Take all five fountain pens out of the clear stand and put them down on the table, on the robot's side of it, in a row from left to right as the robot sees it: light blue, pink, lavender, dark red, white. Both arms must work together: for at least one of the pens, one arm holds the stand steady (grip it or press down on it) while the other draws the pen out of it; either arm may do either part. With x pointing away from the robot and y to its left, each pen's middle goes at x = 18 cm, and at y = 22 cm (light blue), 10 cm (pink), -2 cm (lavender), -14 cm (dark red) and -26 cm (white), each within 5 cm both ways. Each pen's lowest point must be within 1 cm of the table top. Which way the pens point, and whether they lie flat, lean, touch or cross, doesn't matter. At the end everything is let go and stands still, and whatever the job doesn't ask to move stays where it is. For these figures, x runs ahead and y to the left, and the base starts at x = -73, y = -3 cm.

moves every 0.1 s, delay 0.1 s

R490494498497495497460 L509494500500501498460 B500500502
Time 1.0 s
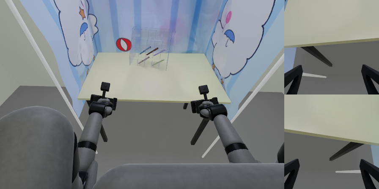C545 R584656388513565575597476503090e576602271 L444652389486563577598522500089e455603270

R484487496495490494460 L518489500501503497460
R473478496493484491460 L528482501501505495465
R474476494491482489481 L536481500501506493485
R471471496491480489500 L539481499501507492500
R473469497492480488500 L538480499501507492500
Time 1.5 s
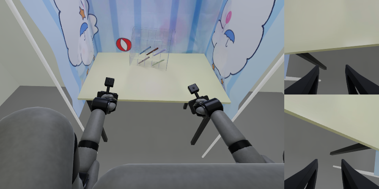C545 R568650383503575566588467533035e583597273 L455642390496561579599515493039e456603269

R473470497492480488500 L540479499500507492500
R473470497492481488500 L539478500501506493500
R474469498492481488500 L538478501501506493500
R473468499493481488500 L535479500501506493500
R473467499493481488500 L527484500501505494500
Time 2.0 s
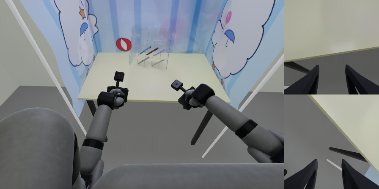C545 R551639378497585552563461568035e591582284 L472633390510560579598505483039e458604269

R472467499492481489500 L522487501501504495500
R474468500493482489500 L513493501500502497500
R477470501493483488500 L508496500
R480475502494487491500 L505497500
R482476504497490494500 L504498500
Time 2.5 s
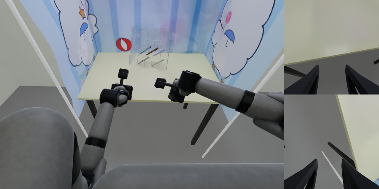C545 R535627374497593537530465589035e591564297 L477630390514559579598502481039e459604269

R494486505499495496500 L504498500
R500495503 L504498500
R504498502 L504498500
R503499501 L503499500
R502499501
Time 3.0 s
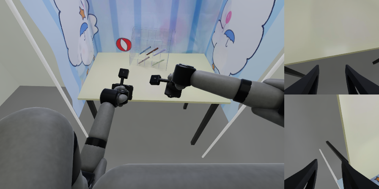C545 R533624375498593536525465590035e588558301 L478630390515559579598501480039e459604270

R502499501
R502499501
R501499501
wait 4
B505501500
B510501500
B515501500
B518502500
B519502500
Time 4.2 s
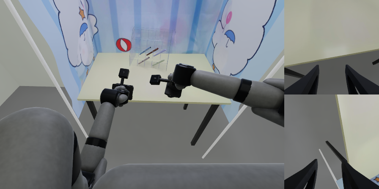C546 R534623372499593536526465590035e587557297 L479630388517559579598501478039e457603268

B519503500
B519503500
B519503500
B519502500
B519502500
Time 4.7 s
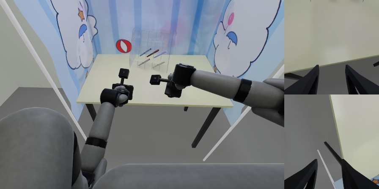C546 R532622372499593536526465590035e586556296 L477628387517559579598501478039e456602267

B519502500
B520503500
B520503500
B520503500
B519503500
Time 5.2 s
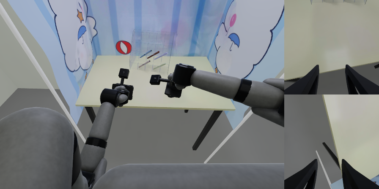C546 R532623374499593536525465590035e587557300 L477630390516559579598501479039e457603269

B519502500
B519502500
B519502500
B519503500
B519503500
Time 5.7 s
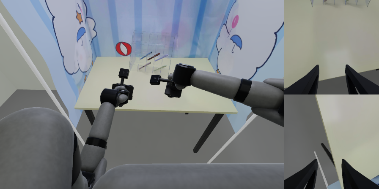C546 R536623373499593536525465590035e590557299 L480630388516559579598501480039e461603268

B519503500
B519503500
B519502500
B519502500
B519502500
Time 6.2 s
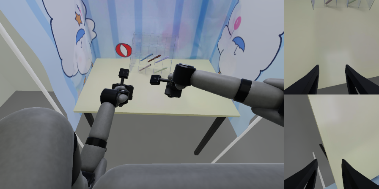C546 R539624371500593536527465590035e592558295 L484631387517559579598501478039e462604267

B519502500
B519503500
B519503500
B519503500
B519503500
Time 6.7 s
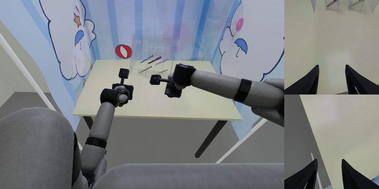C546 R537625375499593536526465590035e591559300 L482631391517559579598501478039e461605271

B519502500
B519502500
B519502500
B520503500
B519503500
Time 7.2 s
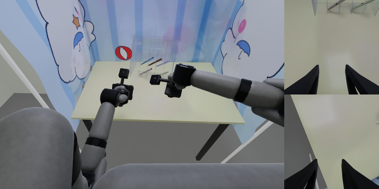C545 R535626373499593536526465590035e589560298 L480632389517559579598501478039e459606269

B520503500
B519503500
B519503500
B519502500
B519502500
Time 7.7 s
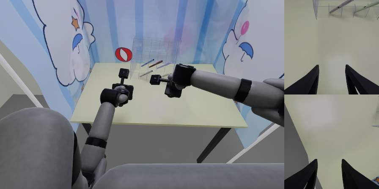C546 R533625372499593536526465590035e587559297 L478631388517559579598501478039e457605268

B519502500
B519503500
B519503500
B519503500
B519503500
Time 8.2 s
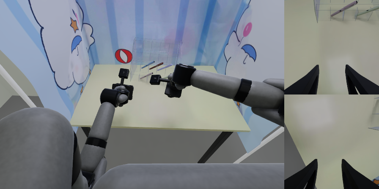C546 R536624373500593536527465590035e589558297 L481631389518559579597501478039e459604269

B519502500
B519502500
B519502500
B520503500
B520503500
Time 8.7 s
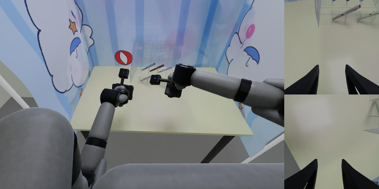C546 R535622375499593536526465590035e589556300 L480628391517559579598501479039e459602270

B520503500
B519503500
B519502500
B519502500
B519502500
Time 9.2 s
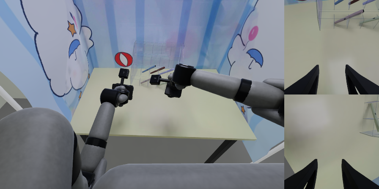C546 R533626372499593536526465590035e587559297 L478632388517559579598501479039e457606268

B519503500
B519503500
B519503500
B519503500
B519502500
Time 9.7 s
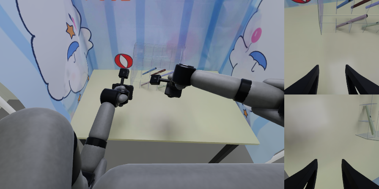C546 R534626372499593536526465590035e588560297 L478632388517559579598501479039e458606267

B519502500
B519502500
B519503500
B519503500
B519503500
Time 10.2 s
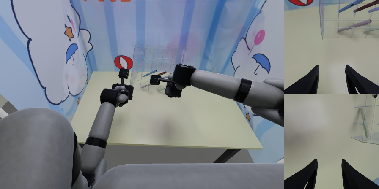C546 R535625373499593536526465590035e589559298 L480632389517559579598501478039e459605269

B519503500
B519502500
B519502500
B519502500
B519503500
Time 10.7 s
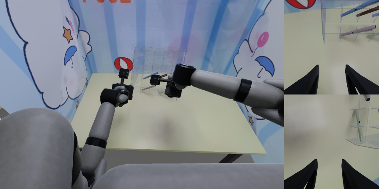C546 R536623373499593536526465590035e590557297 L481629388517559579598501479039e460603268

B519503500
B519503500
B519503500
B519502500
B519502500
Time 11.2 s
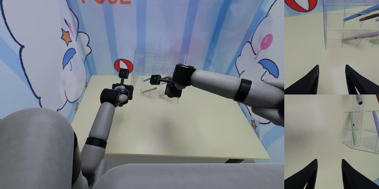C546 R536624377499593536526465590035e590558301 L481630393517559579598501478039e460604272

B519502500
B520503500
B520503500
B520503500
B519503500
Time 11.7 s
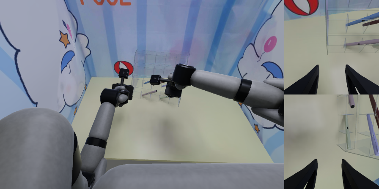C546 R535627372500593536527465590035e588561296 L480633388517559579597501478039e458607268

B519502500
B519502500
B519502500
B519503500
B519503500
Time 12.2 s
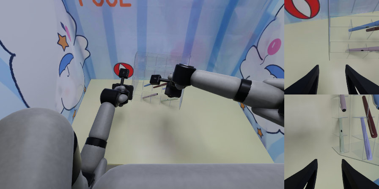C546 R535627372499593536526465590035e589560296 L480633387517559579598501478039e459607267

B519503500
B519503500
B519502500
B519502500
B519502500
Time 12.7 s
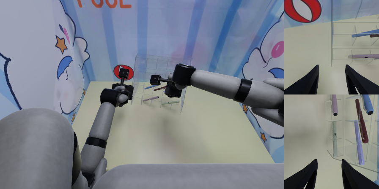C546 R536626373499593536526465590035e590559298 L481632389517559579598501478039e460606269

B519503500
B519503500
B519503500
B519503500
B519502500
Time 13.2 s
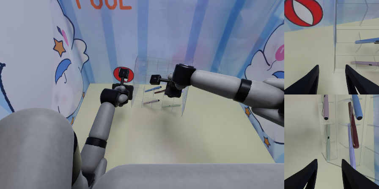C546 R535625373499593536525465590035e589558299 L480631389516559579598501479039e460605268

B519502500
B519502500
B515502500
B510502500
B505502500
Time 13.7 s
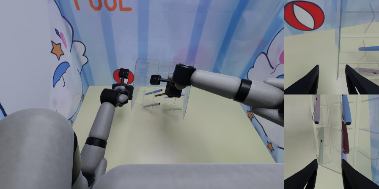C546 R536625375500593536527465590035e589559299 L481631391517559579598501478039e460605271

hold
hold
hold
R502502505 L506497509498500500500
R504504509 L513495517497500500500
R505507514 L516495524497500501500
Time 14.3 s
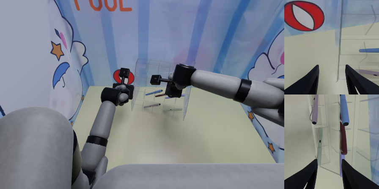C546 R538627375501593536527465590035e589559299 L484631393518561577597499477039e461604274

R503507517501499501500 L514498525497499501500
R502507517 L508506522498498502500
R501509514 L505510520
R499511510 L502510516
R498512507 L500509512
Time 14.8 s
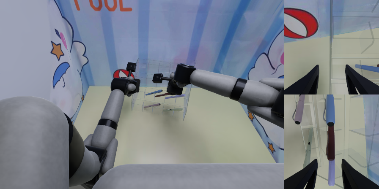C546 R540630383500593538526464589035e586560300 L490634403518563575598499478039e467599284

R498514505 L499505509
R498514505 L500502507
R497514505 L498501503500500500460
R497513505 L496500501500500500460
R497511504 L496500500500500501475
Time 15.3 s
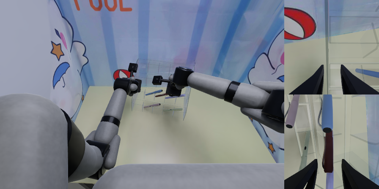C546 R540636386500593537526465590035e583563301 L490636405518563575598499478004e468597287

R498509503 L498501500
R498506503 L498500500
R498504503 L498500500
R498501502501500500465 L498500501
R499499501501500500465
